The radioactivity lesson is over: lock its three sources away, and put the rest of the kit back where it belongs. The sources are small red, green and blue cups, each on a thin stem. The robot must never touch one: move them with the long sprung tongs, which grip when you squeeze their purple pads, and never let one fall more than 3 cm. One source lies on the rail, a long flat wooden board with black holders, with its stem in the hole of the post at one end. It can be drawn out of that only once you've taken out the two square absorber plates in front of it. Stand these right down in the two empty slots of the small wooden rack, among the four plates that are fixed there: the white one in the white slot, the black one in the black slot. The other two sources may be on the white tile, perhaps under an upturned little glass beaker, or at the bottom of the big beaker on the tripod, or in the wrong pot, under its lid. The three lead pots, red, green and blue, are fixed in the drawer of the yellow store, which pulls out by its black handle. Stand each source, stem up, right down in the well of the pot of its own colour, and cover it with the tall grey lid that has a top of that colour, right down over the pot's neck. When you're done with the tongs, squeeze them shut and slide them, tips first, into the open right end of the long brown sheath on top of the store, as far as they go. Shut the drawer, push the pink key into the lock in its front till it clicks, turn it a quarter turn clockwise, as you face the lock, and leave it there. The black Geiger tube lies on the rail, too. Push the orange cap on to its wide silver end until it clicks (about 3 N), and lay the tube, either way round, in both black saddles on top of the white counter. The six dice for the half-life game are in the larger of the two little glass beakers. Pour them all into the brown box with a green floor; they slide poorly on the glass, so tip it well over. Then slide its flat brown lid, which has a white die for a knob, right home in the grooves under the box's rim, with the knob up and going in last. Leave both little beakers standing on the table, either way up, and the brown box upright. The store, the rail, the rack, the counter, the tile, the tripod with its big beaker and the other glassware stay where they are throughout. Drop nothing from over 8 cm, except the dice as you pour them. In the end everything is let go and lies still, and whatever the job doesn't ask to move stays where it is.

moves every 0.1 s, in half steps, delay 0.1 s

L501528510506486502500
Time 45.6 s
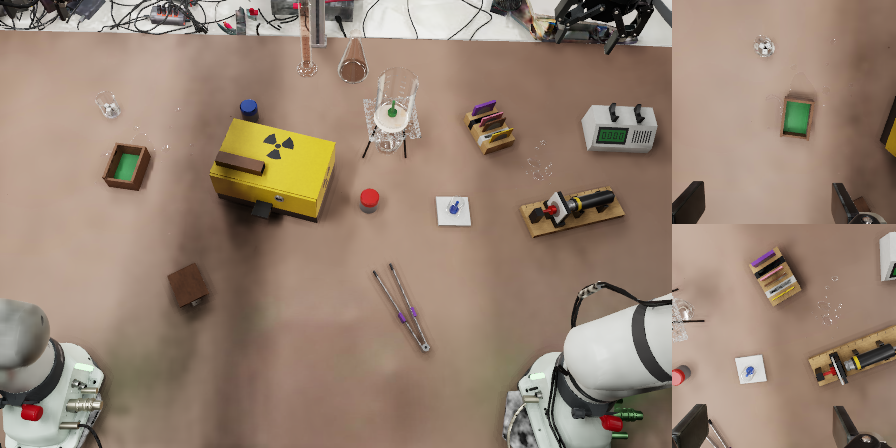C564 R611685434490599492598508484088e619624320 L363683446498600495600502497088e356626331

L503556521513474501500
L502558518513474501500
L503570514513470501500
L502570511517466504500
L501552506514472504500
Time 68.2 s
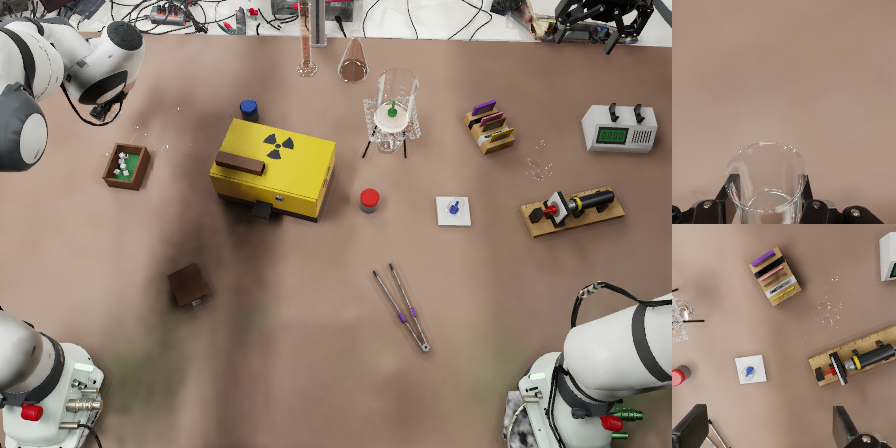C564 R611685434490599492598508484088e619624320 L354776467452586518533499594045e372648362

L469504573520502561490
L471504574520504561490
L473504575522504562490
L479518565516504549490
L486526555512504534490
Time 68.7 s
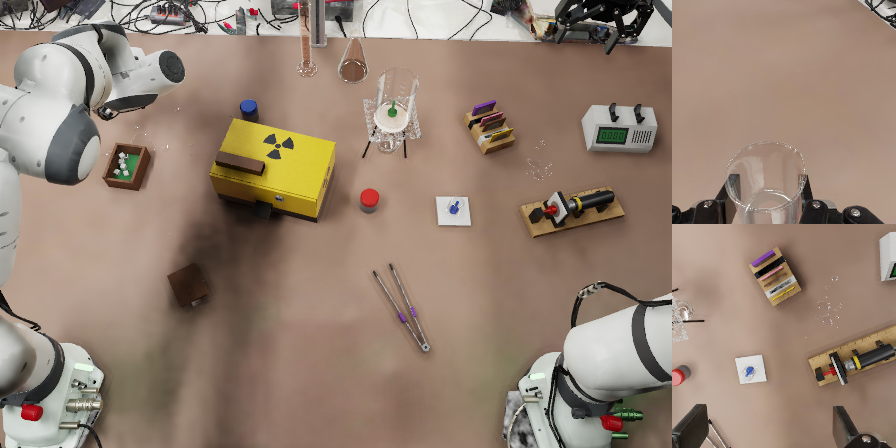C564 R611685434490599492598508484088e619624320 L349778474428564525533500595045e385659367

L489530546509504523490
L487522539506504516490
L488514533505504515490
L492508531506504513490
L496506528505504510490
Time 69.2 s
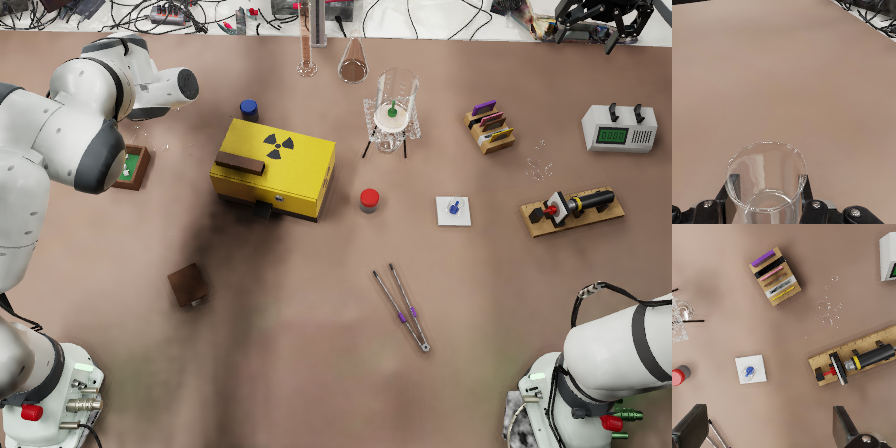C564 R611685434490599492598508484088e619624320 L348785477422557527533500595045e390669370

L497508527505504510490
L495510526503504509490
L495510526503504509490
L495506526503504509490
L497500527503504509490
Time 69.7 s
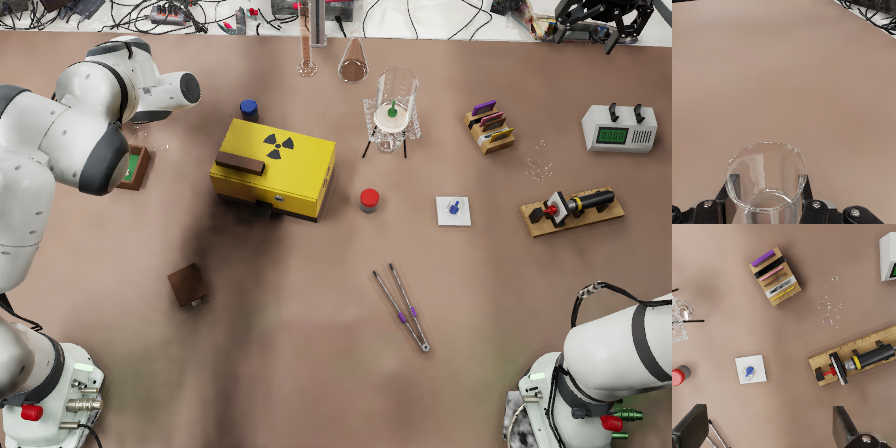C564 R611685434490599492598508484088e619624320 L348788478422556527532500595045e391671371

L496500524503504509490
L496500524503504509490
L496500524503504509490
L496500521503504507490
L497500515501502506490
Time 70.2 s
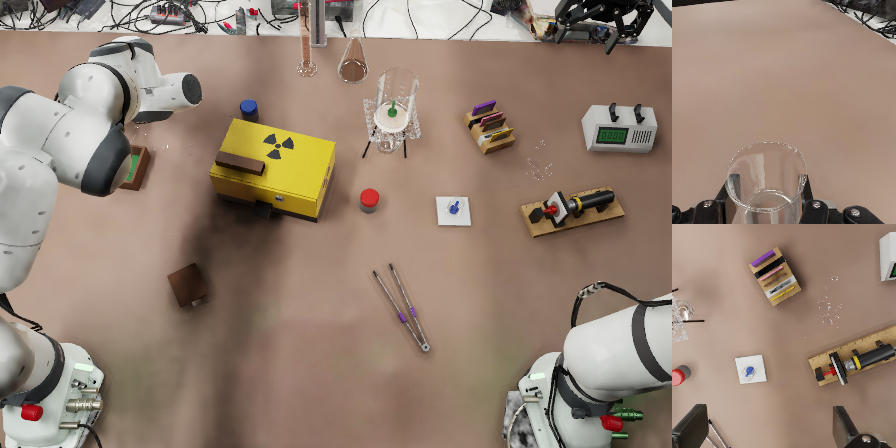C564 R611685434490599492598508484088e619624320 L348788479421554528533500594045e391673372

L499500509
hold
hold
hold
hold
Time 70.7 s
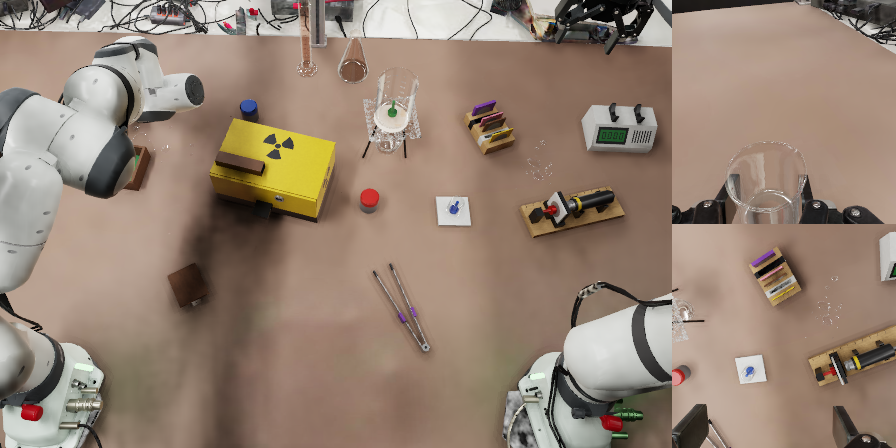C564 R611685434490599492598508484088e619624320 L348788481420552529534500594045e391675372

hold
L499500497498502499526
L499500497498502499526
L499500497498502499526
L499500497499500497518
hold
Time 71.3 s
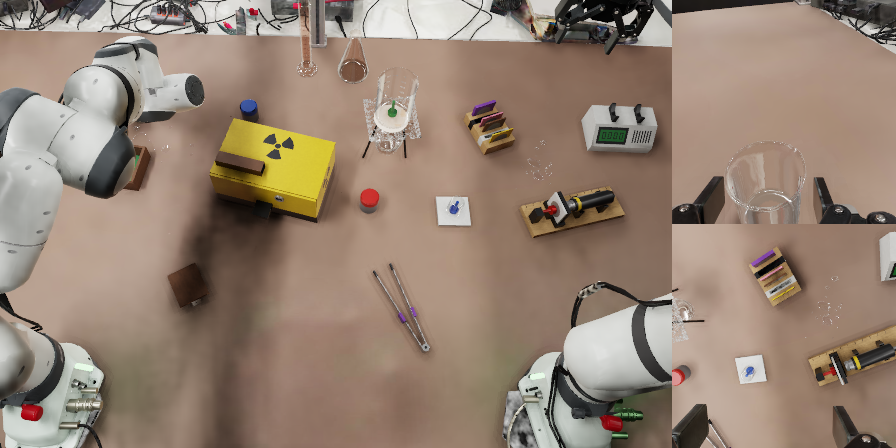C564 R611685434490599492598508484088e619624320 L348788481420552529534500594068e391675372

hold
L500500496
L500500496
L500498496
L500498496
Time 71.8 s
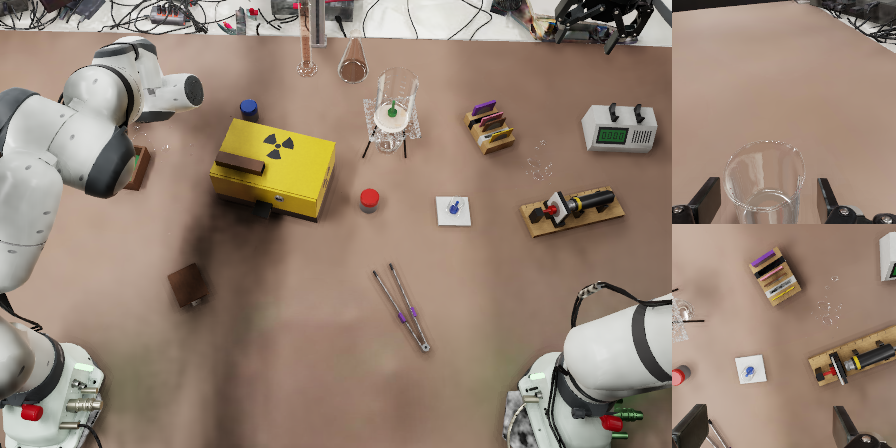C564 R611685434490599492598508484088e619624320 L347788481420553529534500594071e391675372

L500498496
L500498496
L500498496
L502496497
L517454492
L533412486
L546394466493506488500
L550390442488512478500
L543416418481516466506
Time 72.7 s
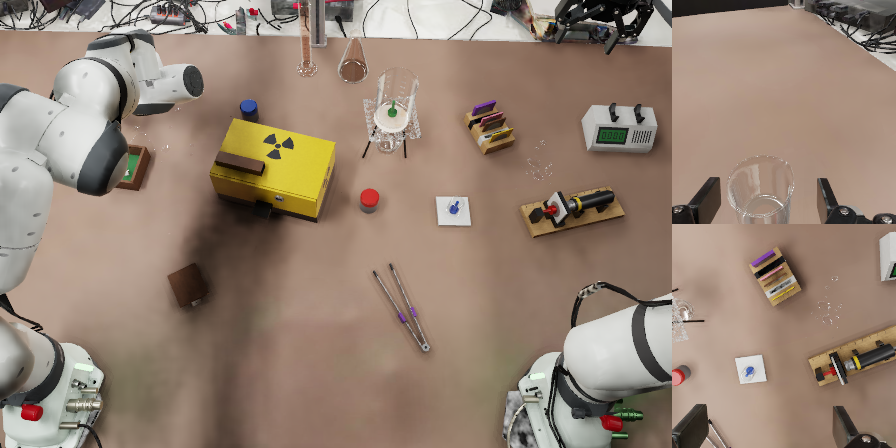C564 R611685434490599492598508484088e619624320 L351779481422555531536499593071e390667369

L535446406477518459506
L528468401474520455508
L526480400474520452500
L529482404471520453506
L528480409471520453500
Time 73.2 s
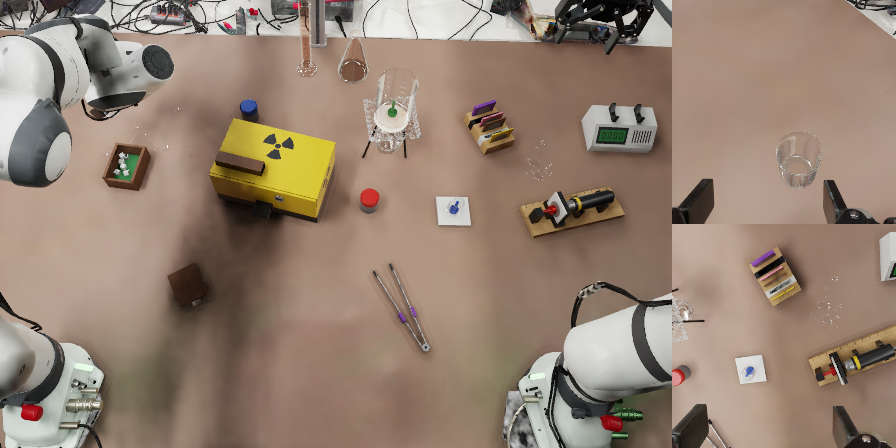C564 R611685434490599492598508484088e619624320 L357769468442575531548501588079e379645357

L531476413472520455506
L531474415472520455500
L533472416471520457500
L532472418470520459500
L531472420468522460500
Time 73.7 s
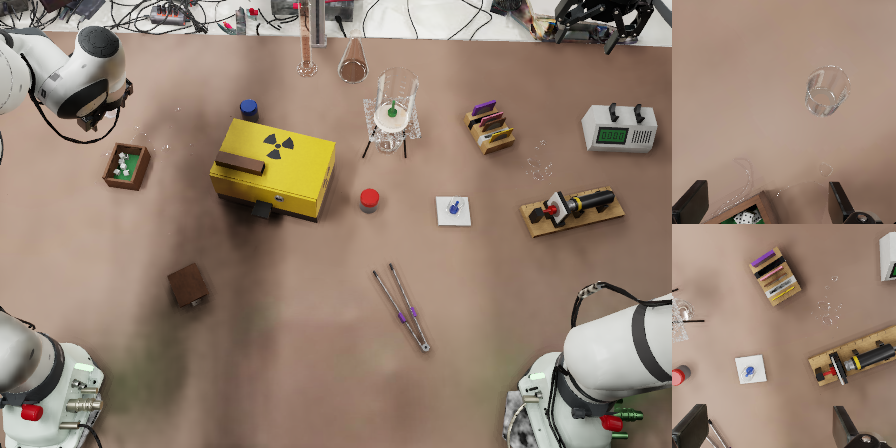C564 R611685434490599492598508484088e619624320 L362765452470593521560501580085e365634346

L530474421467522462500
L521480442476514475500
L522482448478512476500
L524484451476510478500
L527486451475512476500
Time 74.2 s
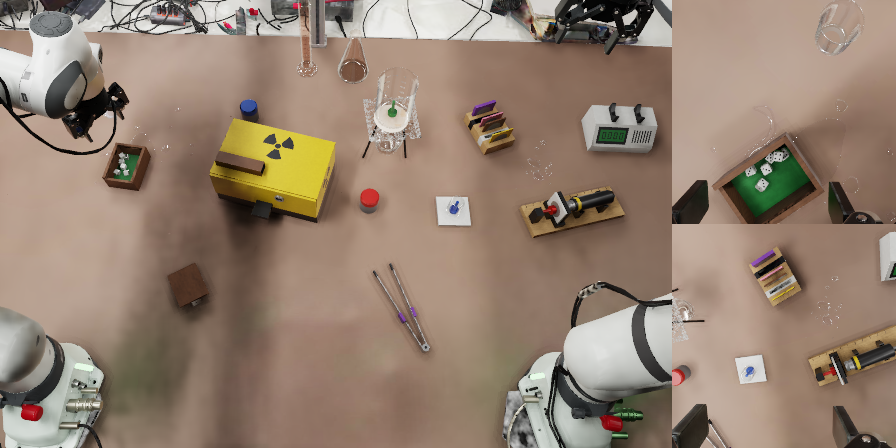C564 R611685434490599492598508484088e619624320 L365761441491599508569500572085e359629338

L520486465482508484500
L517486473484506485500
L520486477486506484500
L520488477486506484500
L518486480485504486500
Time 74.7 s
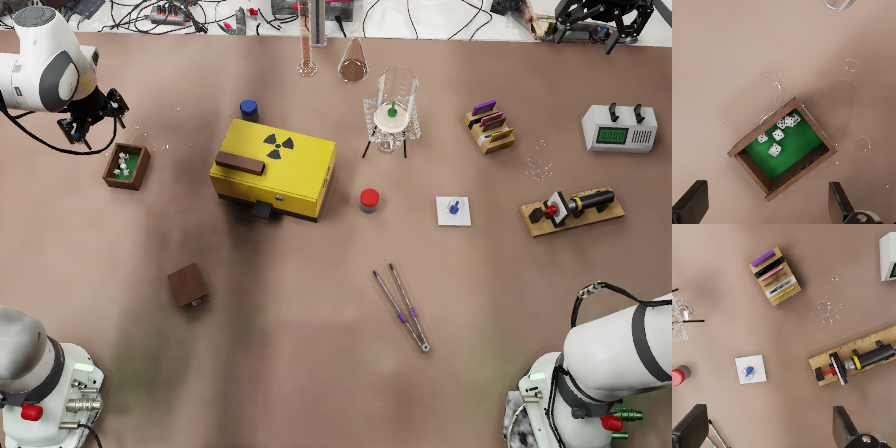C564 R611685434490599492598508484088e619624320 L367760434500600499574501567085e358628336

L518486480485504486500
L520486484487504487500
L520484487488504485500
L519486493490502489500
L517486499492500490500
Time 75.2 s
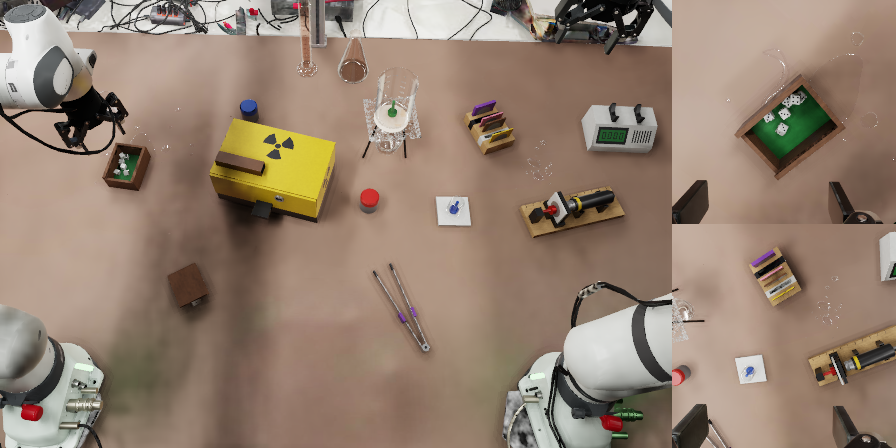C564 R611685434490599492598508484088e619624320 L368759430505600493576501564085e358628334

L514488504494500491500
L515490507495500492500
L513490509494498494500
L515490507494498494500
L512492508496498495500
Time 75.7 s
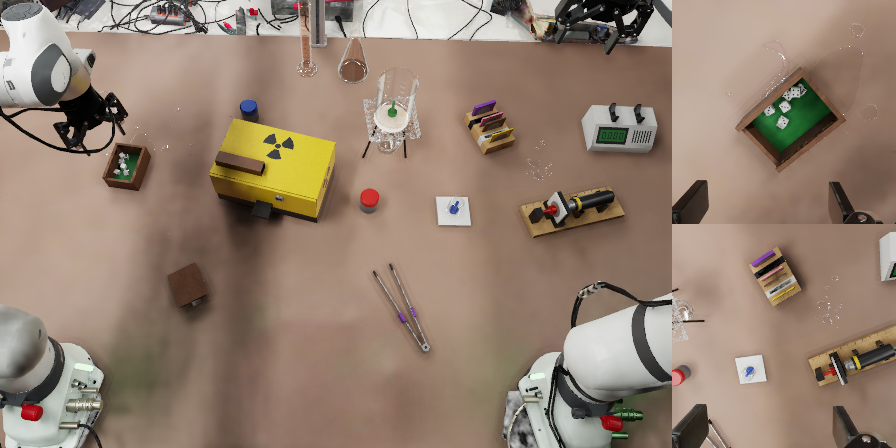C564 R611685434490599492598508484088e619624320 L369758429507599491577500564085e357628334

L506498509
L503504507
L500508504
L501510503
L501508503
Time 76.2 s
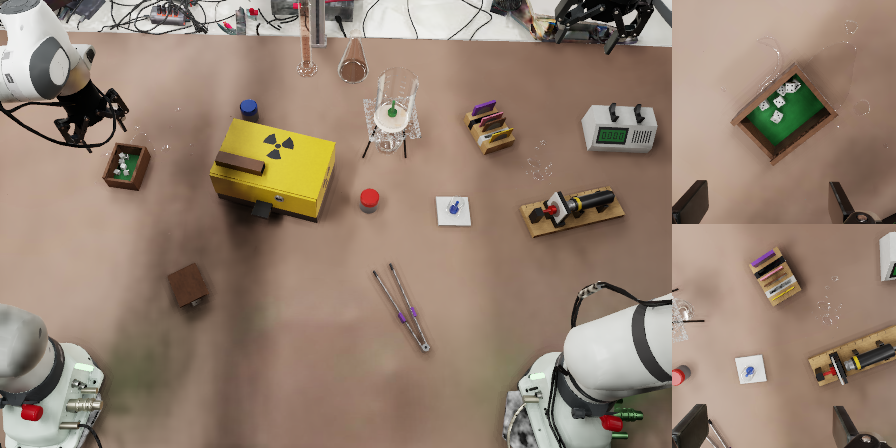C564 R611685434490599492598508484088e619624320 L370756429509599490576499565085e357628334

L501506503
hold
hold
hold
hold
